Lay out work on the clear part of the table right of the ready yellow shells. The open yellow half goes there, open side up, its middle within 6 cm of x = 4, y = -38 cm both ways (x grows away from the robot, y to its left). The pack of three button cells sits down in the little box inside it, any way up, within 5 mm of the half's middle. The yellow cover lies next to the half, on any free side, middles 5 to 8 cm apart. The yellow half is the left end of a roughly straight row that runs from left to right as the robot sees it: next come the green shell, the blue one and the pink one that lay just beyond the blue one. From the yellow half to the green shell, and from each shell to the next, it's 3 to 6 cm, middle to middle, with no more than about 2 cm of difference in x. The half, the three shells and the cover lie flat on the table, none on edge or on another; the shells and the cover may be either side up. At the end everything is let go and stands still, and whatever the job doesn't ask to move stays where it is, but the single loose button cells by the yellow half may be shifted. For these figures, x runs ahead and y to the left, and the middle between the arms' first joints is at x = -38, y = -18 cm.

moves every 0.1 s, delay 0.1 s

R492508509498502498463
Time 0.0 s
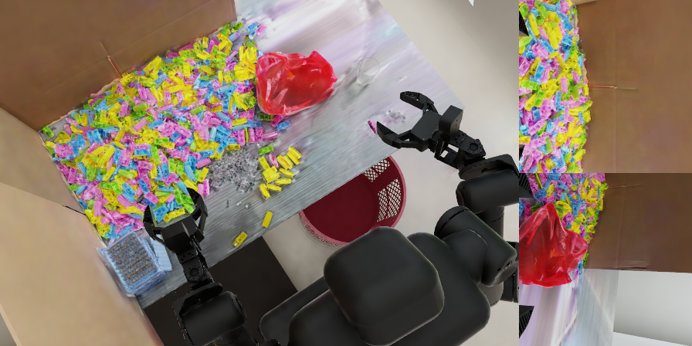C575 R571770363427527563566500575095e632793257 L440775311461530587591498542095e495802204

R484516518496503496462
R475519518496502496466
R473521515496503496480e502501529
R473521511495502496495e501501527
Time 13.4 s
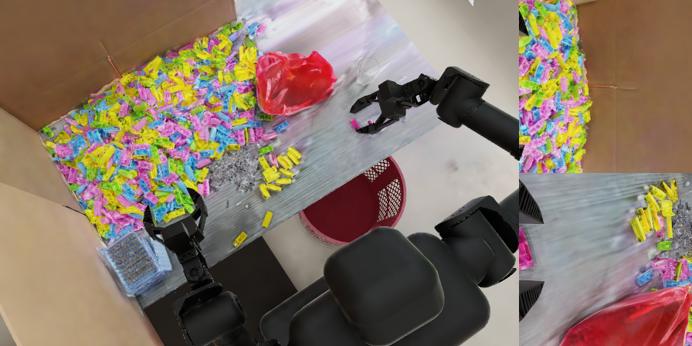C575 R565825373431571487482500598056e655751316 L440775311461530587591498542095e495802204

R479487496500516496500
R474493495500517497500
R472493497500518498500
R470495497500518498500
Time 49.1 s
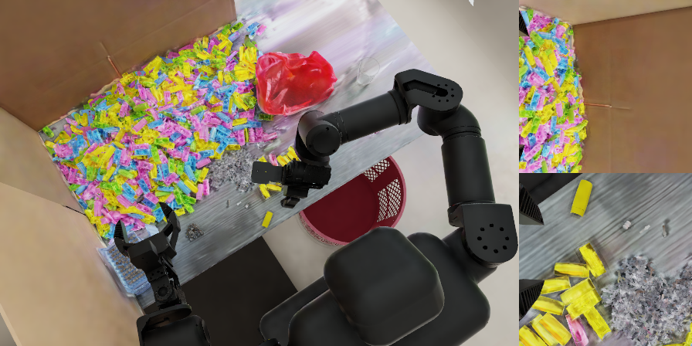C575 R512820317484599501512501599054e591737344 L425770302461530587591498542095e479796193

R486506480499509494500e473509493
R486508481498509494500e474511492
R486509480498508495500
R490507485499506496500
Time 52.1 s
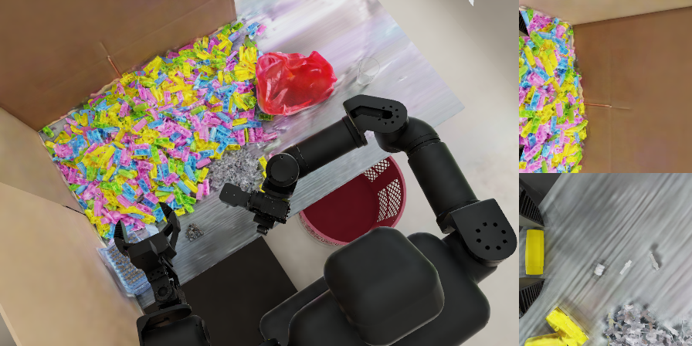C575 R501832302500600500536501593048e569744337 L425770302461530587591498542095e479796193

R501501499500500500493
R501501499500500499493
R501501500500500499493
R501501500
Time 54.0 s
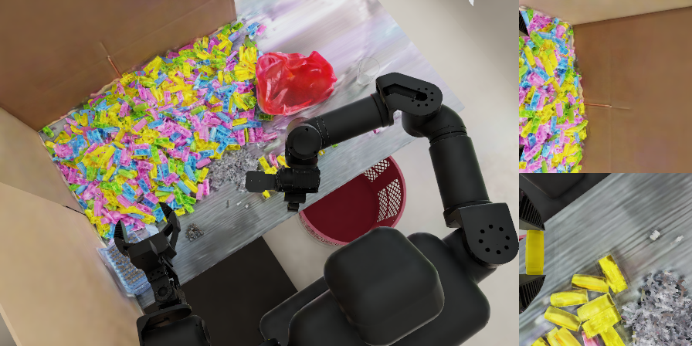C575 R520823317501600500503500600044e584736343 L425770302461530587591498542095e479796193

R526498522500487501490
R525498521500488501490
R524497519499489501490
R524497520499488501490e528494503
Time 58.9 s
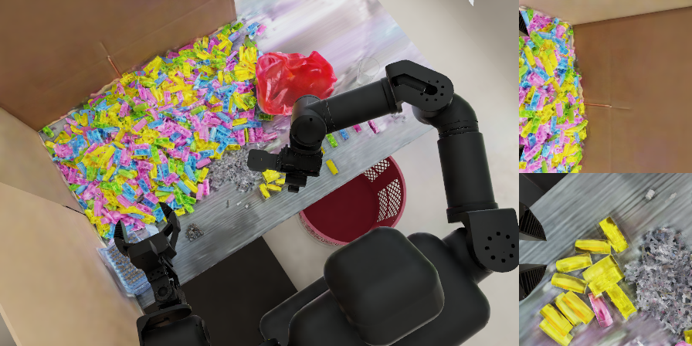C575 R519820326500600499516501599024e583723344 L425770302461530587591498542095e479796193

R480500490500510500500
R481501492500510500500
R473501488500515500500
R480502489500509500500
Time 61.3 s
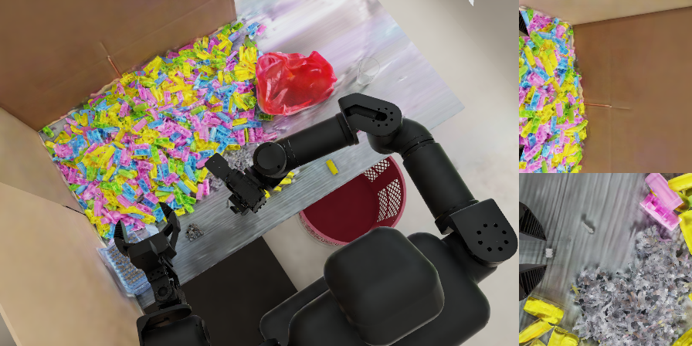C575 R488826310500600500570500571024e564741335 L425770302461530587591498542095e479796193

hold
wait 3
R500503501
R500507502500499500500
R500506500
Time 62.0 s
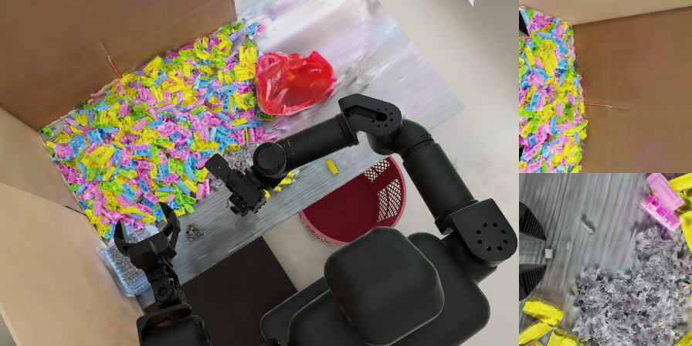C575 R488827311500600500570500572024e564742335 L425770302461530587591498542095e479796193

R500505499
R499505497
R500507498
R500507497
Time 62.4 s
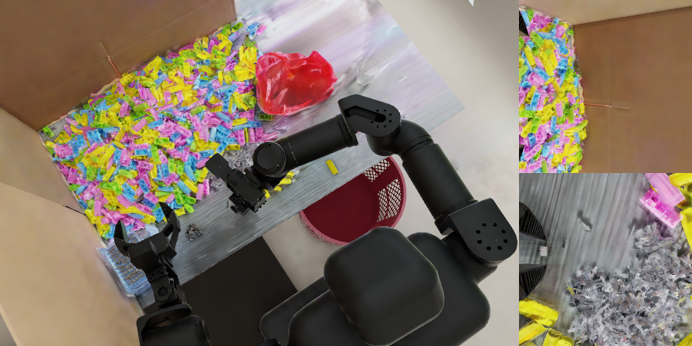C575 R488829311500600500570500572024e564743334 L425770302461530587591498542095e479796193

R500507498
R500505497
R500503498500499500483
R499501498500499500483e500506498
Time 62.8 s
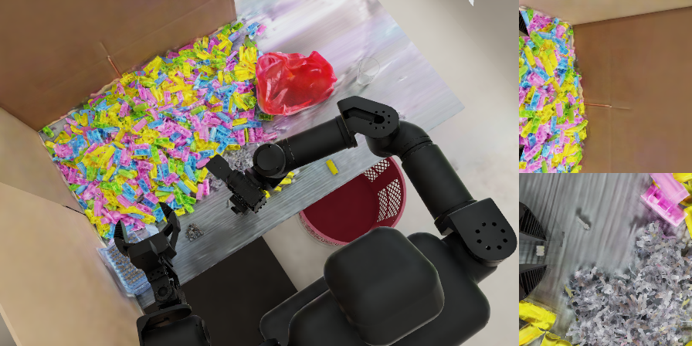C575 R488831311500600500570500572021e564744334 L425770302461530587591498542095e479796193

R499501498500500500488e500506498
R499501497
R500500498
hold
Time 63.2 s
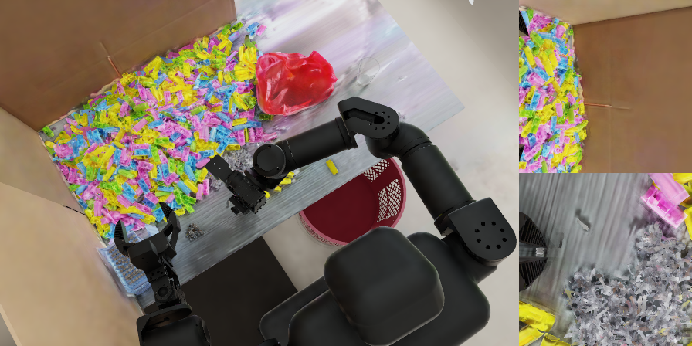C575 R488831311500600500569500572009e564745334 L425770302461530587591498542095e479796193

hold
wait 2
R500493500
R500486500
R506477507500494500500
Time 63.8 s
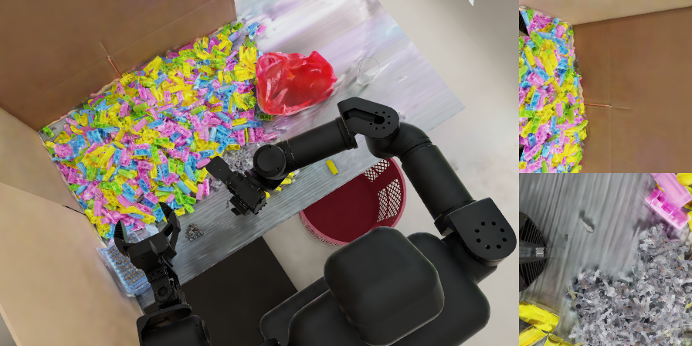C575 R488830310500600500569500572009e565744334 L425770302461530587591498542095e479796193

R512471514500487500500
R520478522500484501500
R524488525500484501500
R520496519501489500500
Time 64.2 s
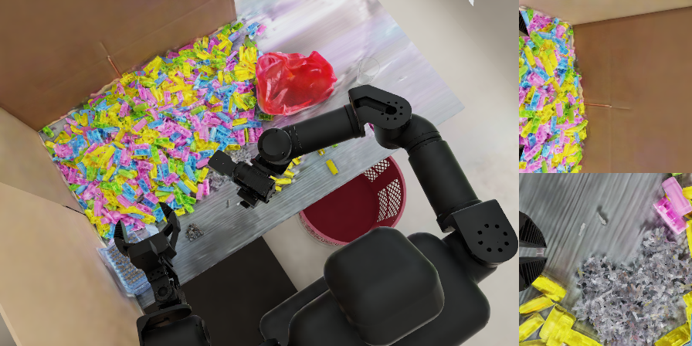C575 R494821315500600499554501584009e569739338 L425770302461530587591498542095e479796193

R519497519501488500500
R524499521500484500500
R520499521500489500500
R519498519500489500500
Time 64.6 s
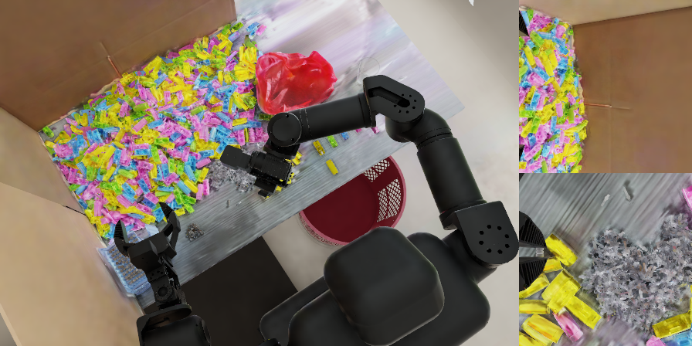C575 R503821323500600499537500593009e574736340 L425770302461530587591498542095e479796193

R523497521500485500500
R519497519501489500500
R519498518500489501500
R524499520499485501500
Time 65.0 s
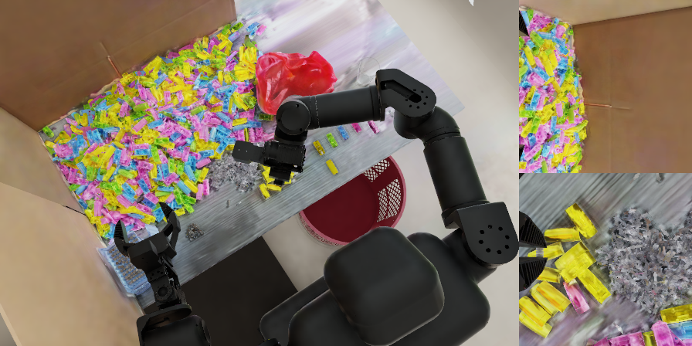C575 R512821331500600500519500598009e579736342 L425770302461530587591498542095e479796193

R520499517500489500500
R518498514499488500500
R524499518499484500500e520492505
R519498516499489501500e520485506
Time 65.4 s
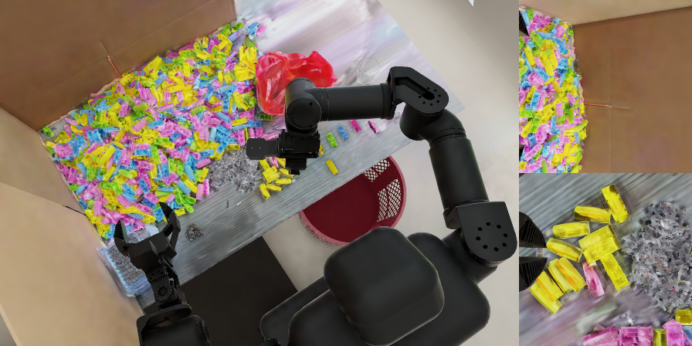C575 R521821338501600499500501600009e585738343 L425770302461530587591498542095e479796193

R520495518501486501500
R526497521501484500500
R522497515500487500500e524474504
R522499515500486500500e523466503
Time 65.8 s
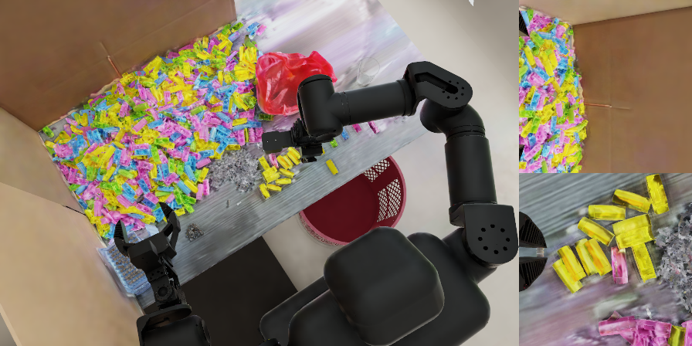C575 R529821346500600499481501598009e595732345 L425770302461530587591498542095e479796193

R525500520501486499500
R526501518501488499500
R518504513501490499500
R514507510501491499500
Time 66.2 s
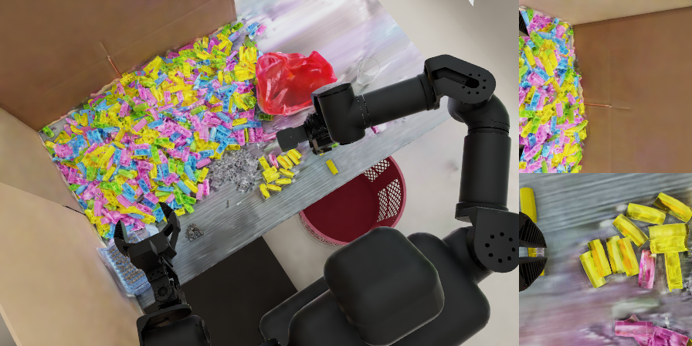C575 R537821352500600499463500593009e604722346 L425770302461530587591498542095e479796193

R511507507500493500500
R510506507500495500500
R507505506500496500500
R504502503
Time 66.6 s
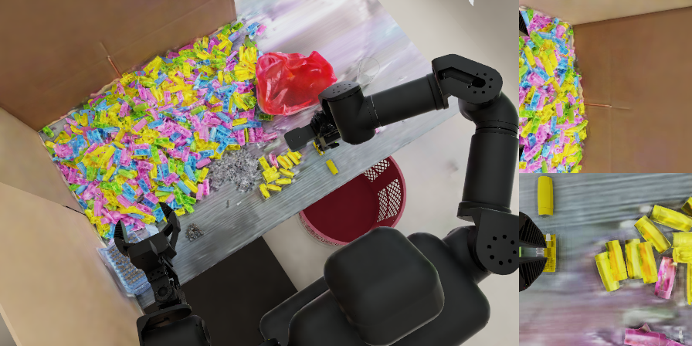C575 R541824355500600500454500589009e607720345 L425770302461530587591498542095e479796193

R502502502
R500503501
R501505501
R501506500
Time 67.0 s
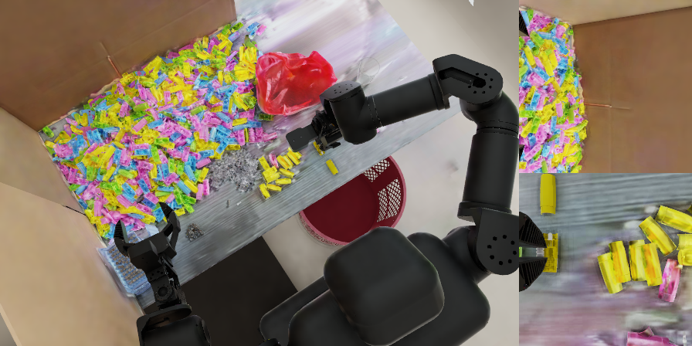C575 R541825356500600500453500588009e608721345 L425770302461530587591498542095e479796193

R500506501
R500504501
hold
hold
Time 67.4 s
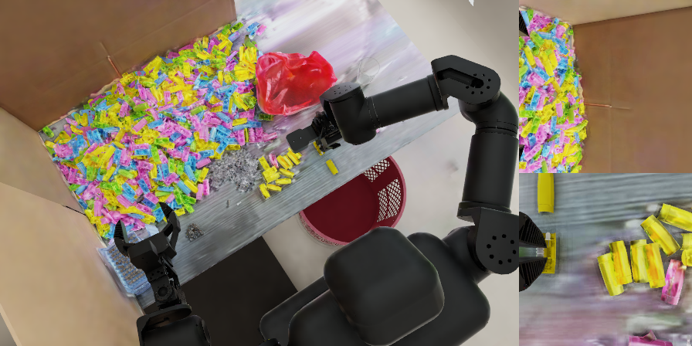C575 R542827356500600500453500588009e608722345 L425770302461530587591498542095e479796193

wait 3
R498501498
R497501497
R498501497
R499501500
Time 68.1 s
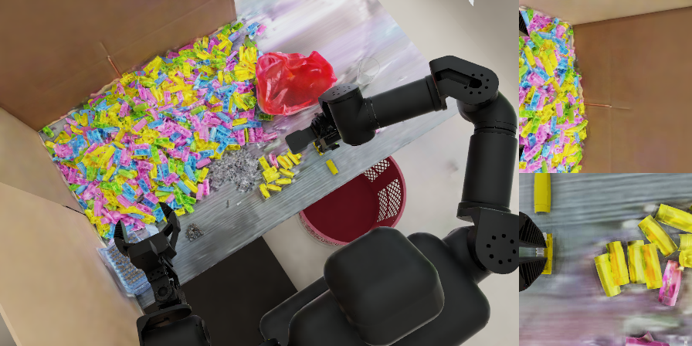C575 R541828355500600500453500588009e607722345 L425770302461530587591498542095e479796193

R500503500
R500504500
R500503499
hold
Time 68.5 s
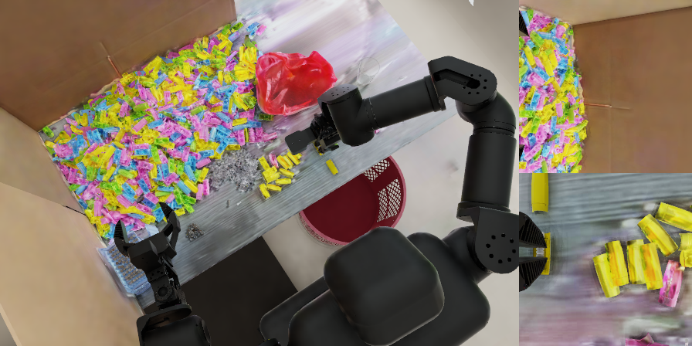C575 R541829355500600500453500588009e607723345 L425770302461530587591498542095e479796193

hold
hold
R500499500500499500510
R500499500500499500510
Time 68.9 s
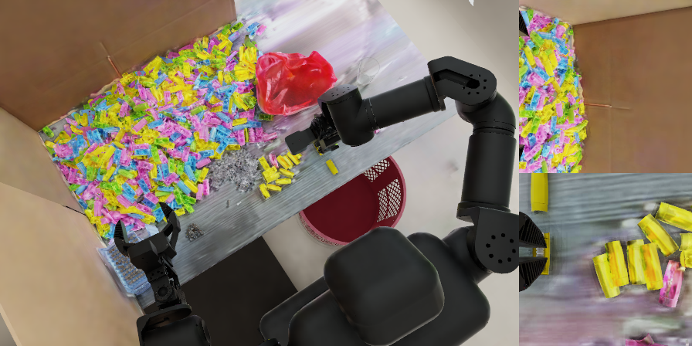C575 R541829355500600500453500588010e607723345 L425770302461530587591498542095e479796193

R500499500500500500508
hold
R500492500
R500485500
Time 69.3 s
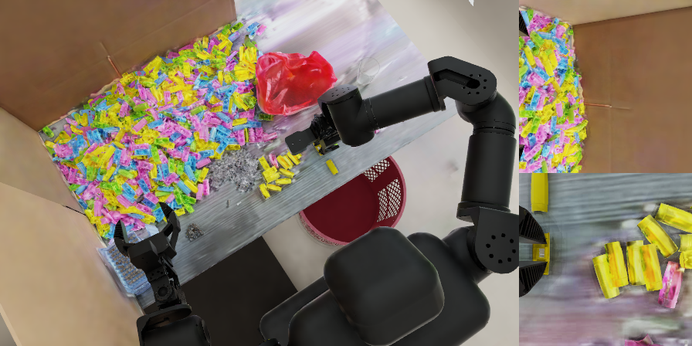C575 R541829355500600500453500588018e607722345 L425770302461530587591498542095e479796193

R504474504500500500540
R508466506500500500540
R517463512501500500540
R524463514501500500540
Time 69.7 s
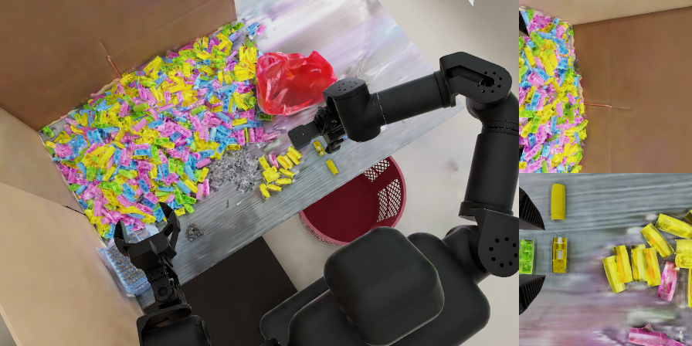C575 R543818356500600499452501588050e611716344 L425770302461530587591498542095e479796193

R526468514500501500539
R523472513500501501528e531492490
R514485508500500500515e519499494
R504495502500500500505
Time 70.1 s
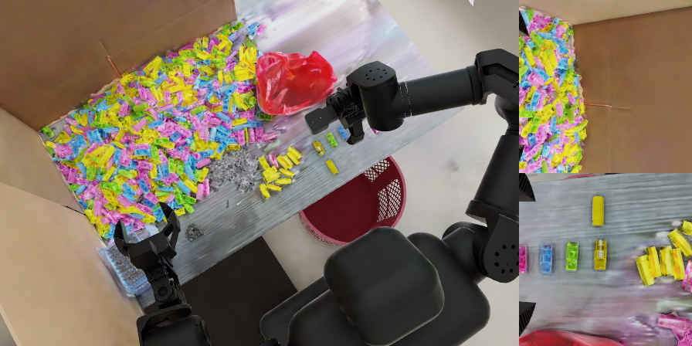C575 R553806361501600500453501588093e622711341 L425770302461530587591498542095e479796193

hold
hold
hold
hold
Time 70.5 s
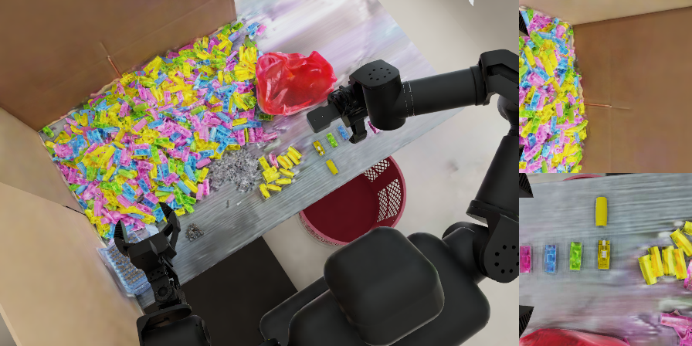C575 R553805362500600500453501588095e623711341 L425770302461530587591498542095e479796193

hold
hold
hold
hold
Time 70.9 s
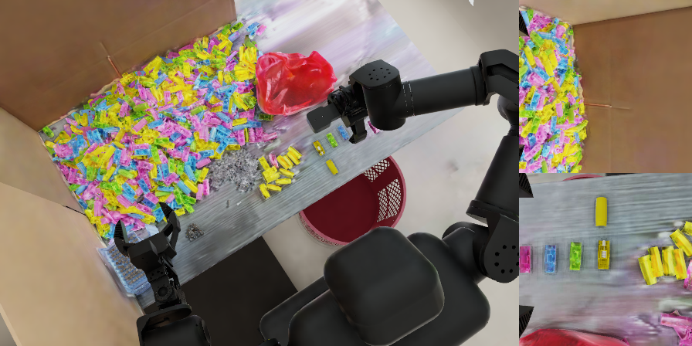C575 R553805362500600500453501588095e623711341 L425770302461530587591498542095e479796193

hold
hold
hold
hold
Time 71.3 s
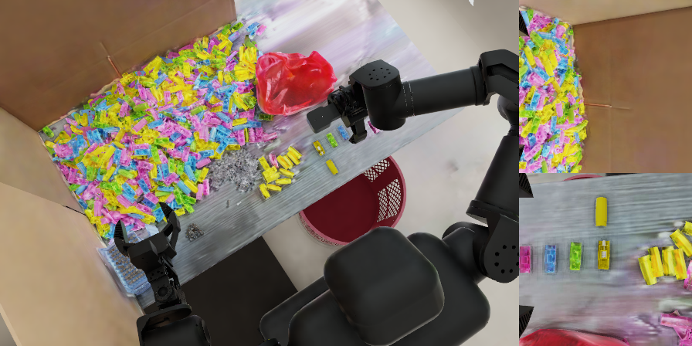C575 R553805362501600500453501588095e623711341 L425770302461530587591498542095e479796193

hold
hold
hold
hold
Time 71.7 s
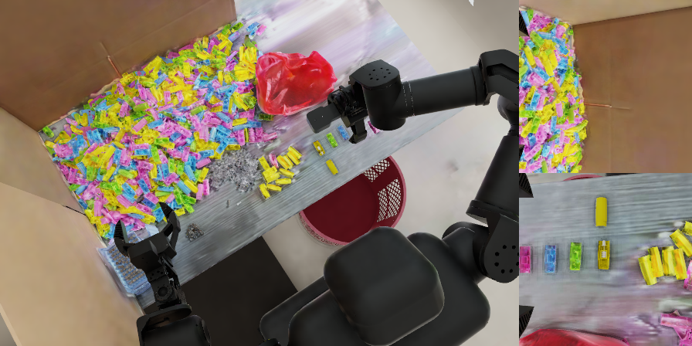C575 R553805362501600500453501588095e623711341 L425770302461530587591498542095e479796193

done
